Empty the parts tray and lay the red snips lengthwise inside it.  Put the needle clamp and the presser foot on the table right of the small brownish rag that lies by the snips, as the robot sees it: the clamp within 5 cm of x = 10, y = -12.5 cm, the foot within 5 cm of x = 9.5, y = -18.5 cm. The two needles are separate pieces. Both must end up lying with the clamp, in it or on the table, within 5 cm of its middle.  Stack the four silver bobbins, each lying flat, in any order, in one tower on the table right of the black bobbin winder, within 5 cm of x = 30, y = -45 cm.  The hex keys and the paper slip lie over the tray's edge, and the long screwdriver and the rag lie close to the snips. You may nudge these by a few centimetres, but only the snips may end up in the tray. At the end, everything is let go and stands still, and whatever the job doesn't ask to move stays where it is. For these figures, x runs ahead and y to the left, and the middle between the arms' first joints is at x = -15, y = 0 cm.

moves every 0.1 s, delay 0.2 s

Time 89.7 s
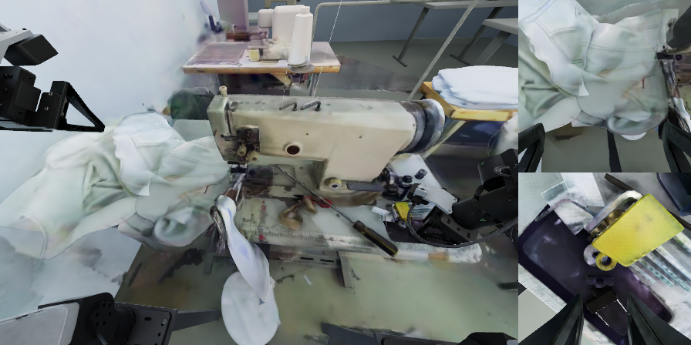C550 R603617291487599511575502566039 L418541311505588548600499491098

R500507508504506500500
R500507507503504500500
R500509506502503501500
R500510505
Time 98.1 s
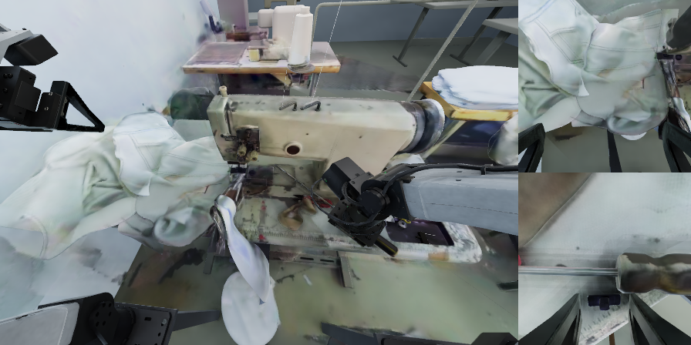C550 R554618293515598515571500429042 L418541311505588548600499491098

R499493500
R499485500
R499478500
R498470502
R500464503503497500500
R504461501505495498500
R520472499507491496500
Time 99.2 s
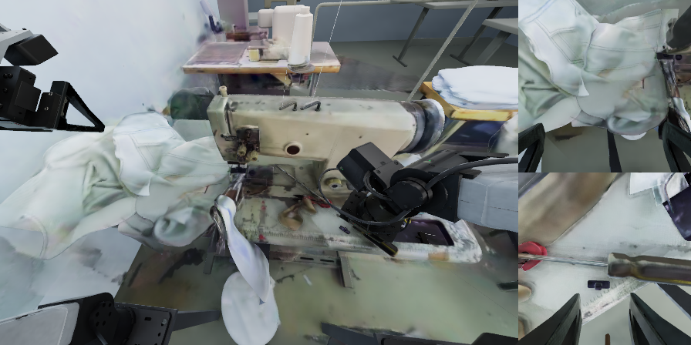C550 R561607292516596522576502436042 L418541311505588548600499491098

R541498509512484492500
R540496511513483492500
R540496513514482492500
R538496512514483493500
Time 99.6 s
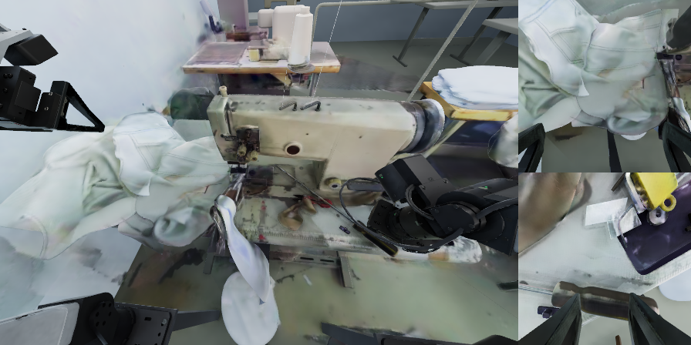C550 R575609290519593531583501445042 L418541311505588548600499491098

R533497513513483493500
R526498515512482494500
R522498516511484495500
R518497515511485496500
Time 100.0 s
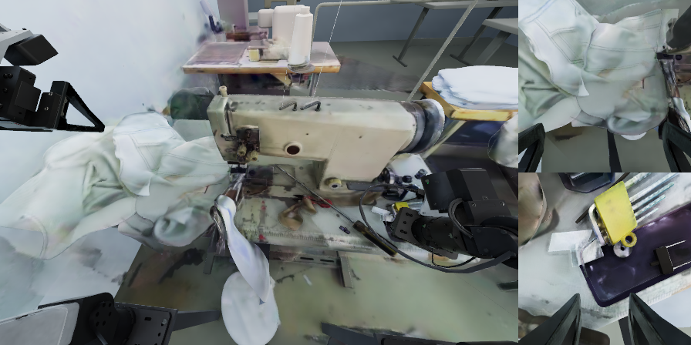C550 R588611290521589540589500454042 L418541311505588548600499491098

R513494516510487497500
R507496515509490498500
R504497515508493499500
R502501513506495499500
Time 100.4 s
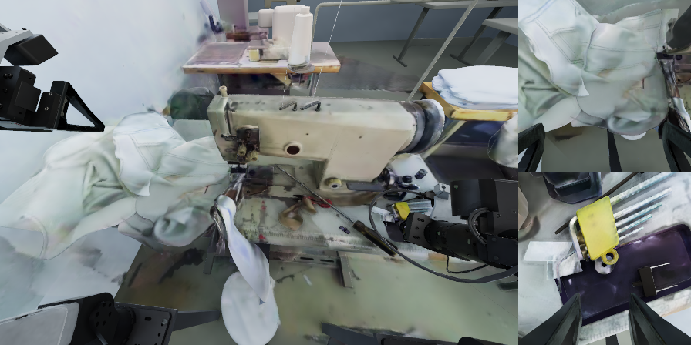C550 R594612291520586546592499462042 L418541311505588548600499491098

R503503511505497500500
R504503510505498500500
R505503510505498500500
R503500510505498500500
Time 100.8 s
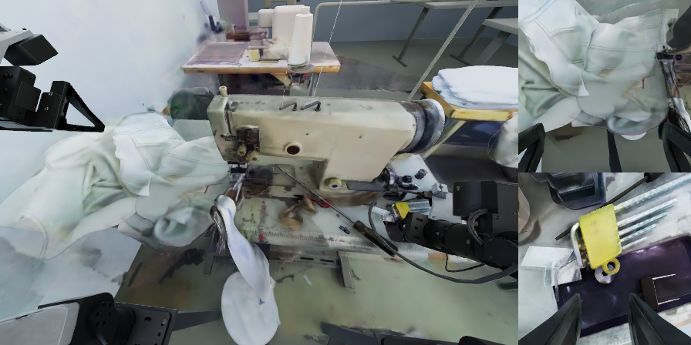C550 R594615292519586548594499465042 L418541311505588548600499491098

R502498509505498500500
R501495508505499500500
R501496507504499500500
R501496506504499501500
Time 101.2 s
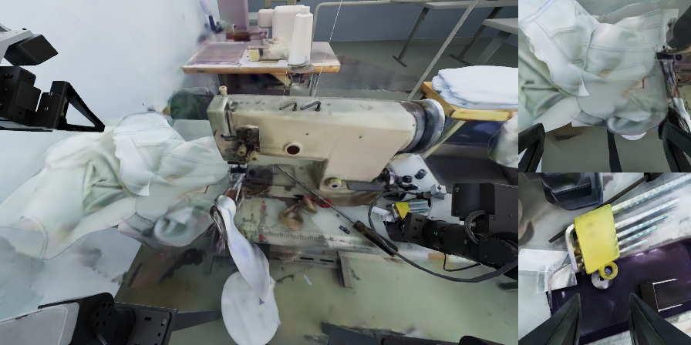C550 R595616293519585549594499465042 L418541311505588548600499491098

R501496506504499501500
R500497505503499500500
R499498503
R499498502
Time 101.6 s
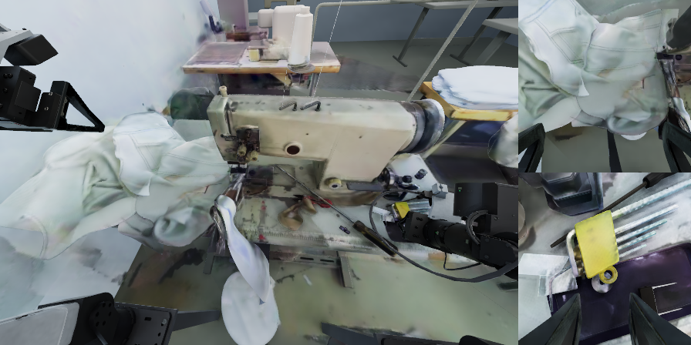C550 R596615294519584551594500465042 L418541311505588548600499491098

hold
hold
R501503502500500500495
R501508503500500500495
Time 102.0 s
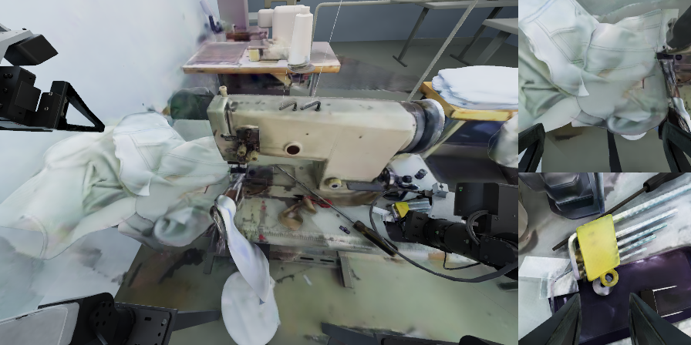C550 R596615295519584551594500466042 L418541311505588548600499491098

R501511503500500500492
R501513503500500500492
R501510504501500500492
R501508506
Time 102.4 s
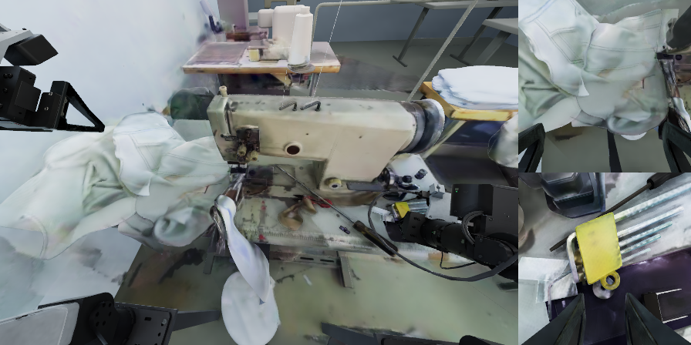C550 R596618295518584551594500466032 L418541311505588548600499491098

R501505505
R501506504
R501507504
R501507502
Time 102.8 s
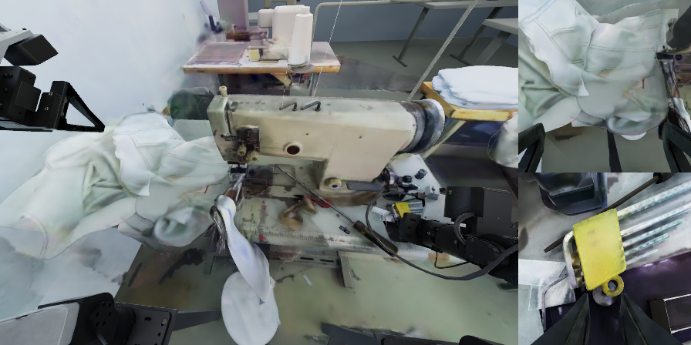C550 R596620296519583552594500466028 L418541311505588548600499491098

R501505502
R501502501
hold
R500502499
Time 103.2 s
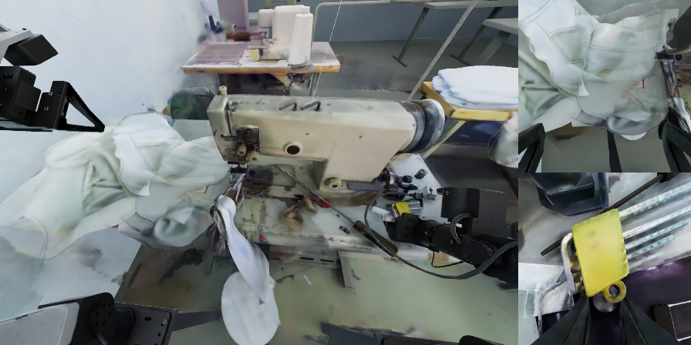C550 R596621297518583552594500466028 L418541311505588548600499491098

hold
R500502499
hold
hold
hold
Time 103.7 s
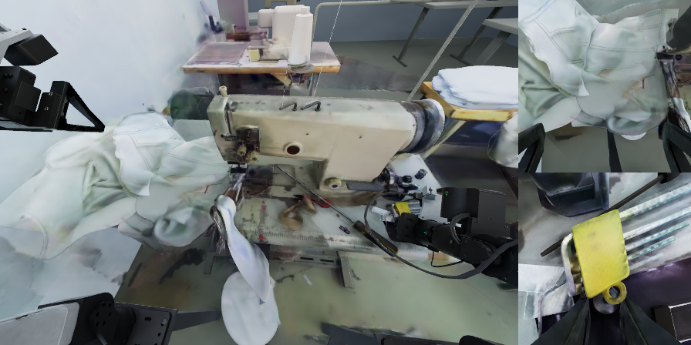C550 R596621297518583552594500466028 L418541311505588548600499491098

hold
R500500500499500500495
R500500500499500500495
R500500500499500500492
R500500500500500500492
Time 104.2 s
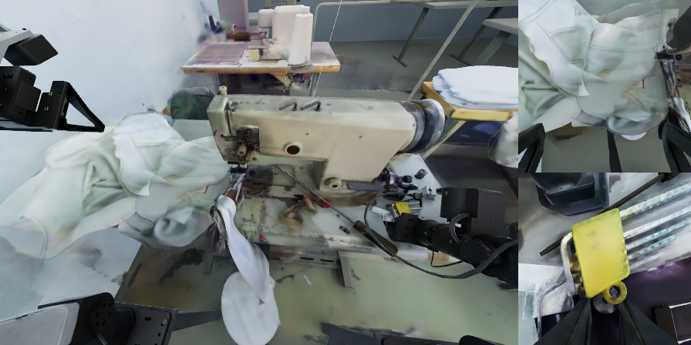C550 R596622297518583552594500466024 L418541311505588548600499491098

R500500500500500501492
R500500500500500501492
R500500500500500500495
R500499500500500500506
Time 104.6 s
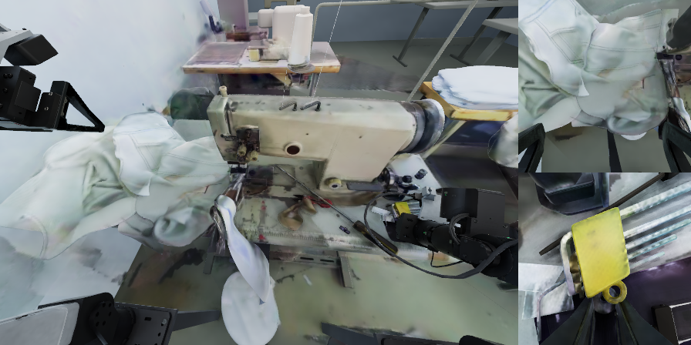C550 R596622297518583552594500466021 L418541311505588548600499491098

R496498496
R491496492
R490487491
R490480491
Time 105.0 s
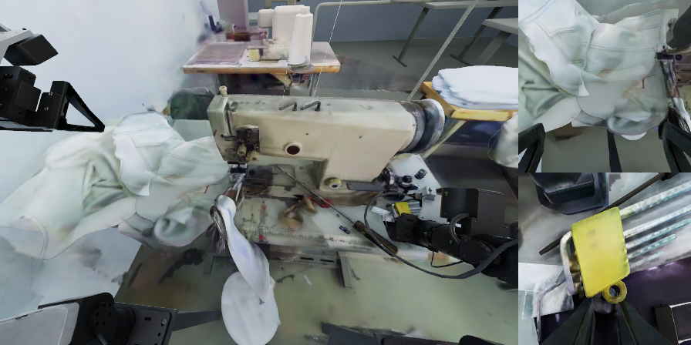C550 R596621296518584552594501466021 L418541311505588548600499491098

R502468497
R514458504
R527463515
R534476518
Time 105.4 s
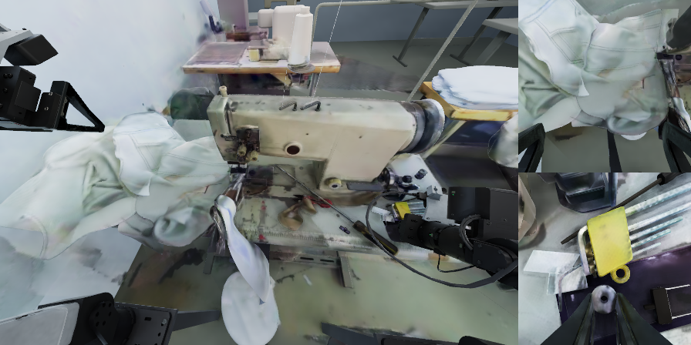C550 R594613296517583553594502466021 L418541311505588548600499491098

R534492517497497500500
R522499513497496501500
R522493520500495500500
R526489526502495499500
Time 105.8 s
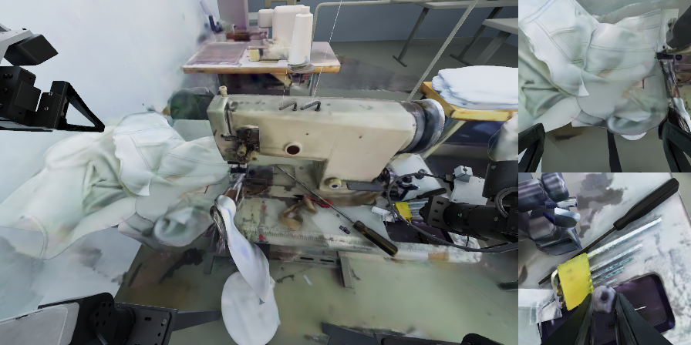C550 R607609300520585549593501462021 L418541311505588548600499491098

R532488531503496499500
R527489525503497499500
R522490528503496499500
R521492534503496499500
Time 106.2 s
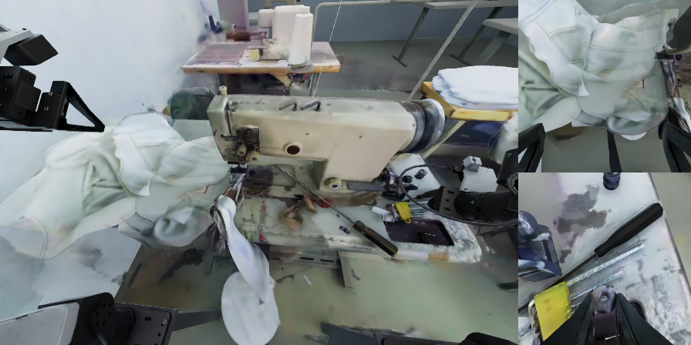C550 R616607307519585549593501463021 L418541311505588548600499491098

R525492540502497499500
R520493532502498499500
R516494531502498499500
R512497529
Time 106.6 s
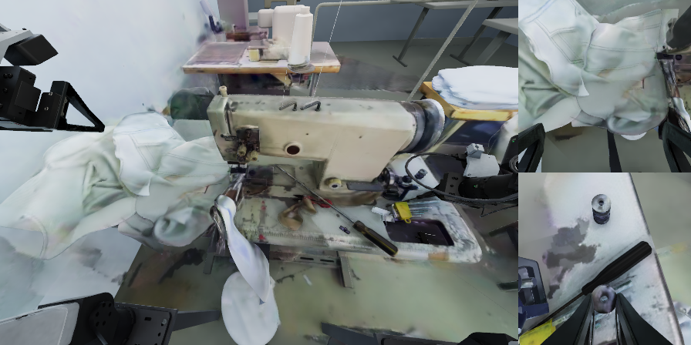C550 R623606317518585550594501465021 L418541311505588548600499491098

R511499531
R509499528
R507498523
R503497516
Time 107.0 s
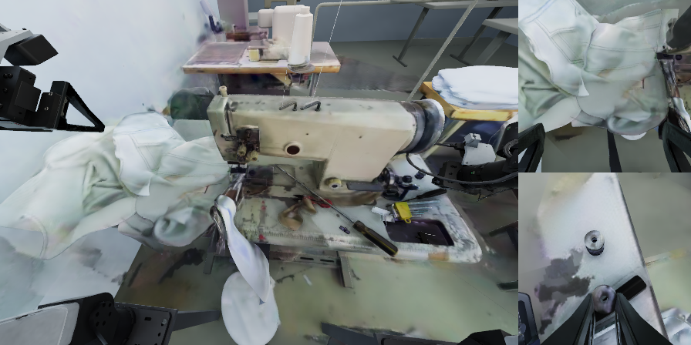C550 R628607325518584550594501465021 L418541311505588548600499491098

R501498515
R499498514
R499499516
R498499516
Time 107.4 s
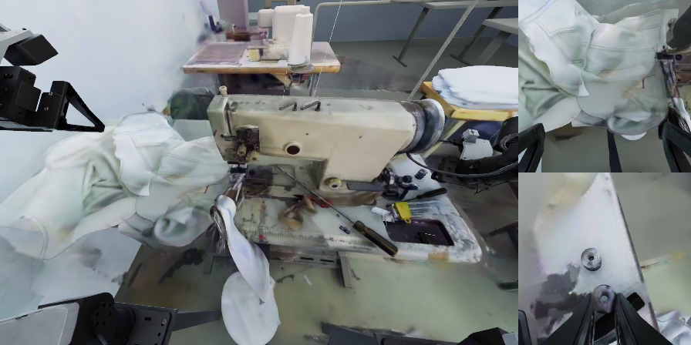C550 R629607329518584550594501465021 L418541311505588548600499491098

R499499515
R499499515
R499498514
R499498511
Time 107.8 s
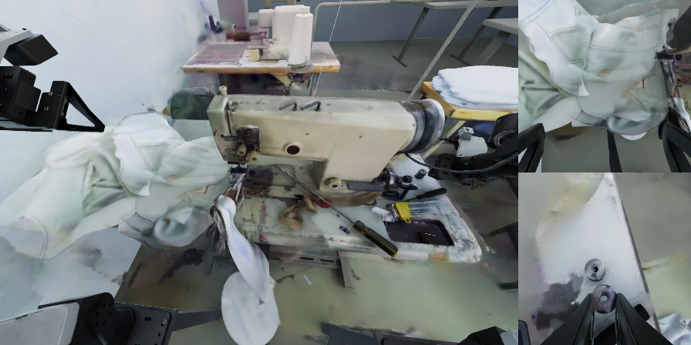C550 R629608332517584551594501466021 L418541311505588548600499491098

R499498508
R499498506
R499498506
R499498506
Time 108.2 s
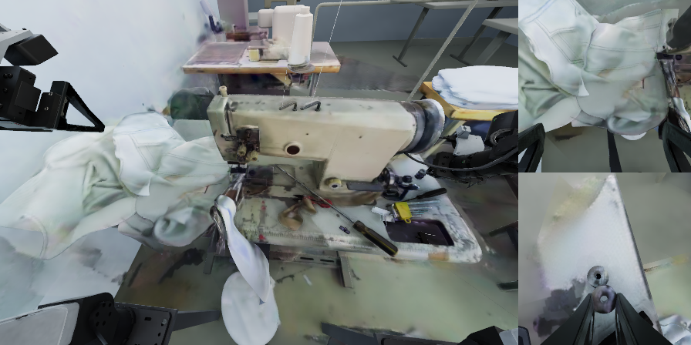C550 R629608333517584551594501466021 L418541311505588548600499491098

R499498506
R500498504
R500499502
hold
hold
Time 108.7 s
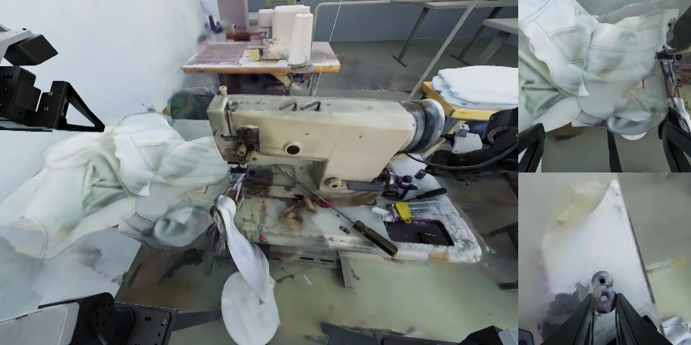C550 R629607335517584552594501467021 L418541311505588548600499491098

hold
R501502504
R501503506
R501504508
R501503508
R502503506
R502505505
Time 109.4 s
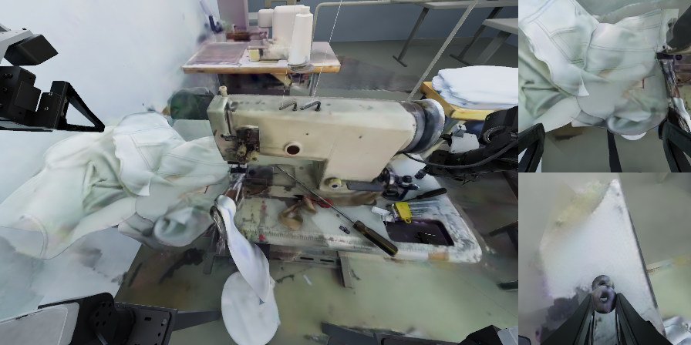C550 R629609336517585551594501467021 L418541311505588548600499491098

R502505504
R502503503
R501501502
hold
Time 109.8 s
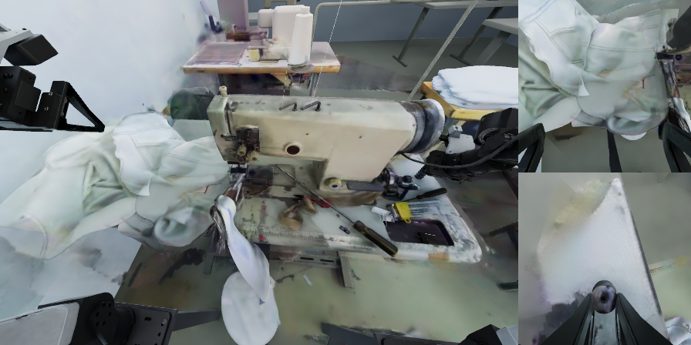C550 R629611337517585551594501466021 L418541311505588548600499491098

hold
hold
hold
hold
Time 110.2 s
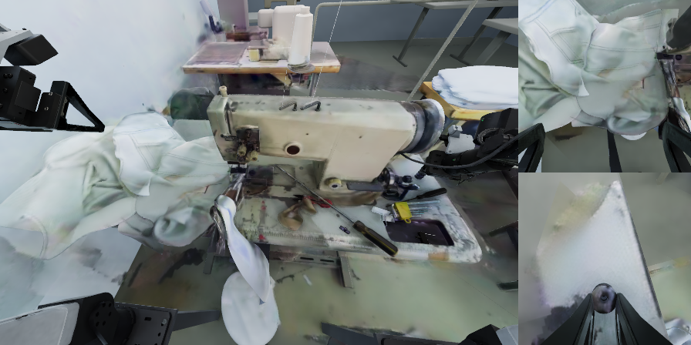C550 R629610338517584552594501466021 L418541311505588548600499491098

R499501499
R499502498
R499502498
R499502498
R499502498
R499502498
R499502499500500500515
R499501499500500500515
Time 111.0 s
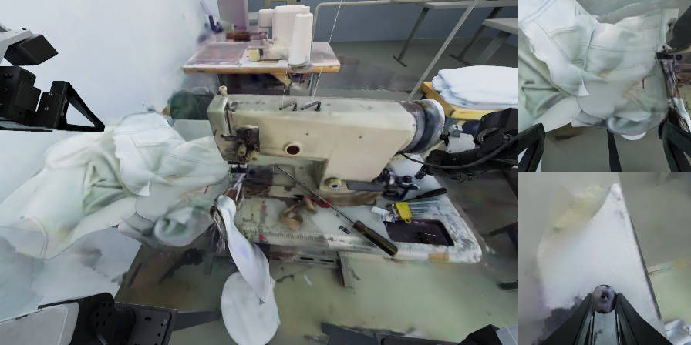C550 R629610338517584552594501466021 L418541311505588548600499491098

R500500500500500500510
hold
hold
hold
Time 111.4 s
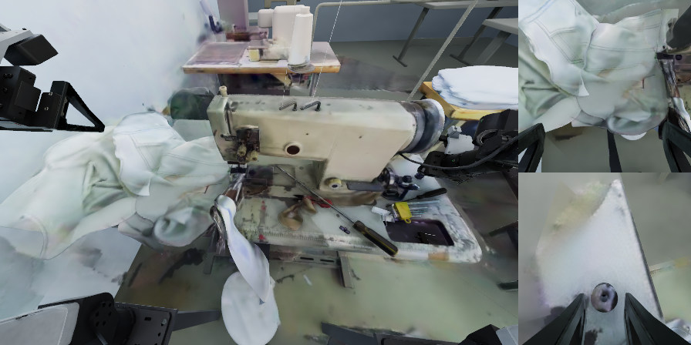C550 R629611337517584552594501466035 L418541311505588548600499491098

R500492500
R500485500
R500478500
R501470502
R502461503501499499500
R502454503501499499500
R495464487498497500500
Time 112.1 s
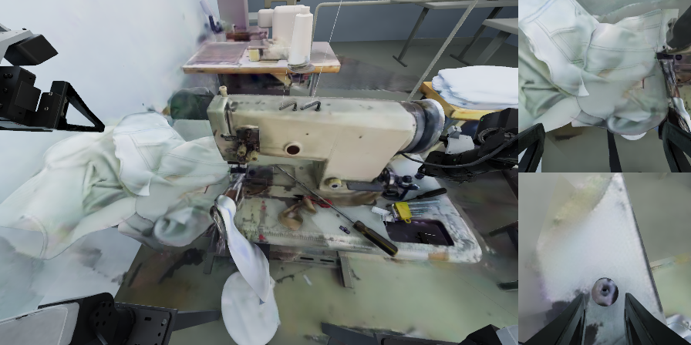C550 R629609337516586549594502466035 L418541311505588548600499491098

R489477471494496501500
R485489463492495502500
R484499456489495502500
R483504454488494502500
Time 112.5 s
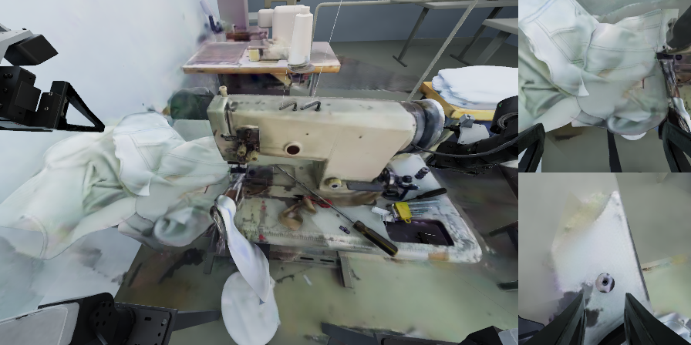C550 R627601333515587548595501468035 L418541311505588548600499491098

R482505451488494503500
R488500463492495502500
R489499464492495501500
R487501462491495502500
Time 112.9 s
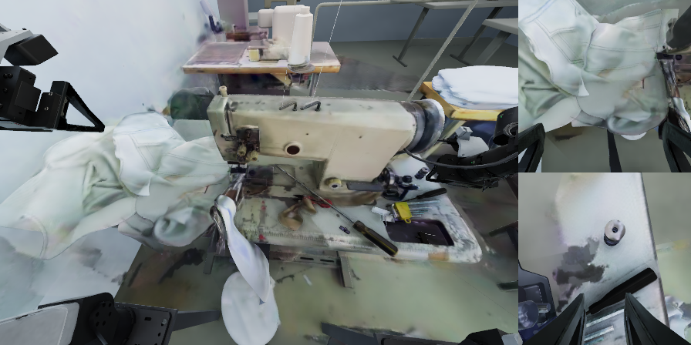C550 R621604320510592538596500473035 L418541311505588548600499491098

R483504454489494502500
R488502463492496502500
R487502463492496502500
R486503461491495502500
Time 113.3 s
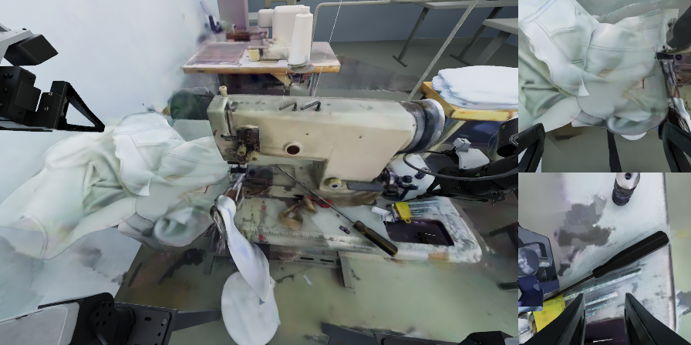C550 R616606310507595531597500477035 L418541311505588548600499491098

R482506454489494502500
R486503464491496502500
R487504467492496502500
R488505470492496502500
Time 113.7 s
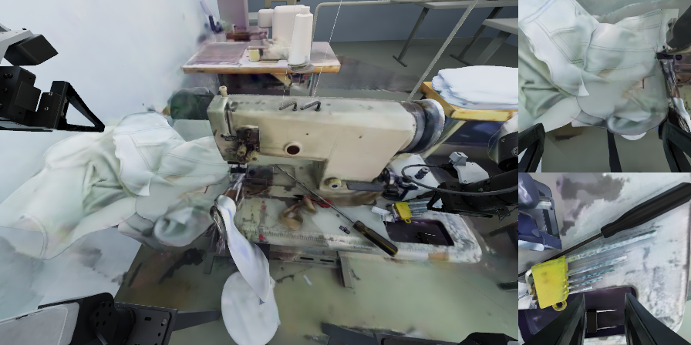C550 R612608300504597523598500481035 L418541311505588548600499491098

R486506468492496502500
R487505471492496502500
R490503475494497501500
R493501482496498501500
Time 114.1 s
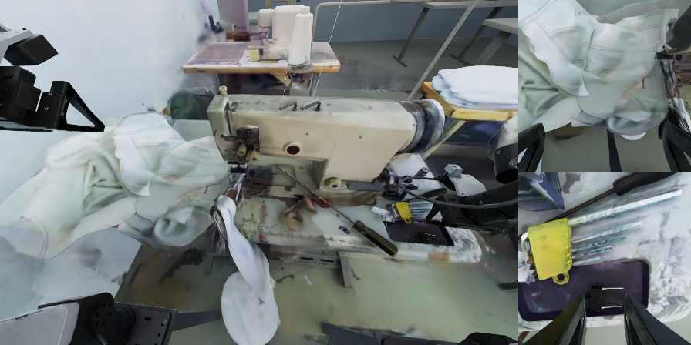C550 R608611293502599517599501484035 L418541311505588548600499491098

R494502486497498501500
R496504491
R495506492
R496506493
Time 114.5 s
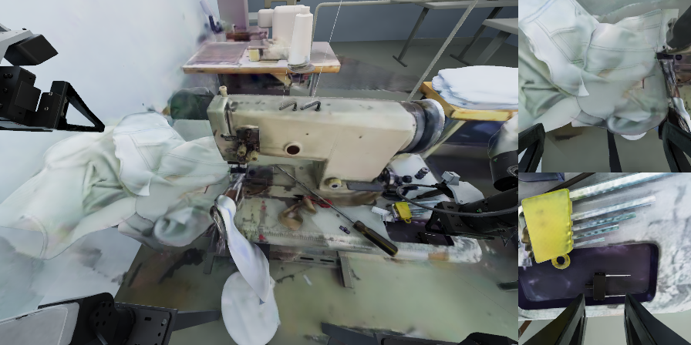C550 R607612289501599514599501484035 L418541311505588548600499491098

R496507495
R495507495
R496506496
R496504496
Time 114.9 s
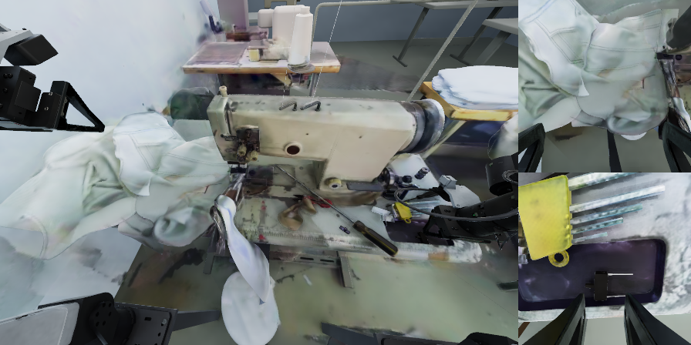C550 R606614289502599514599501485035 L418541311505588548600499491098

R497502496
R497502495
R497502494
R497502494
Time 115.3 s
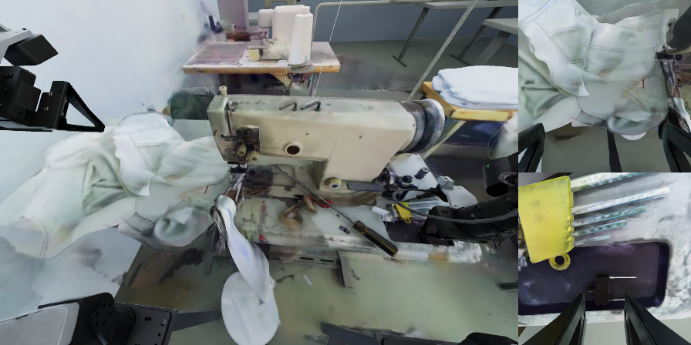C550 R606615289502599515599500485035 L418541311505588548600499491098

R497502494
R497501495
R498501496
R499500497
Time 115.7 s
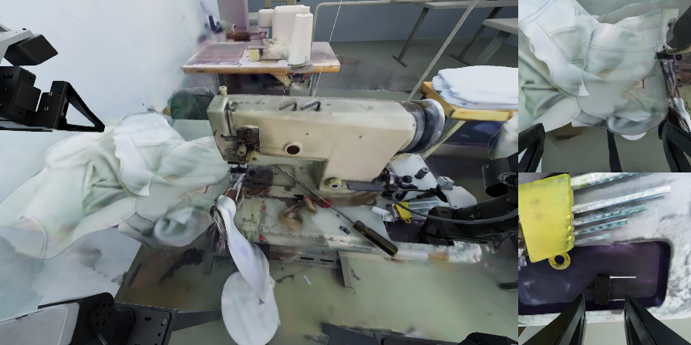C550 R606615289502599514599501485035 L418541311505588548600499491098

hold
hold
hold
hold
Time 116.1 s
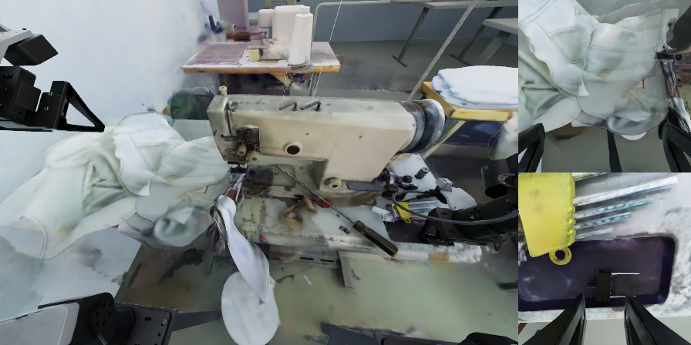C550 R606616288501599513599501486035 L418541311505588548600499491098

hold
R498501501500501500500
R495502502500502500500
R494502502
R495502502
R498501502
hold
